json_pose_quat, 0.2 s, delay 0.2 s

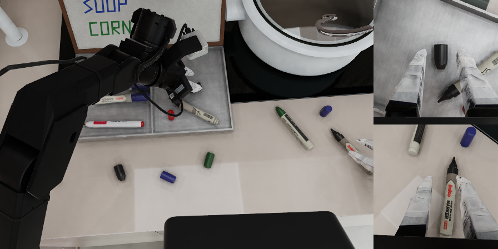R 267 -316 60, 66 53 -53, 66 -75 7, 30. L 436 14 59, 25 -60 -76, -92 -39 1, 35. Camera 99 39 684, 35 -1 -94, -3 -100 0
{"right": {"position": [0.267, -0.316, 0.060], "rotation": [0.141, -0.814, -0.324, -0.461], "gripper": 0.030}, "left": {"position": [0.436, 0.014, 0.059], "rotation": [0.195, 0.783, -0.515, 0.290], "gripper": 0.035}}

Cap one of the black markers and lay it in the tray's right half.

{"right": {"position": [0.270, -0.328, 0.052], "rotation": [0.145, -0.830, -0.288, -0.455], "gripper": 0.031}, "left": {"rotation": [0.195, 0.782, -0.515, 0.290], "gripper": 0.036}}
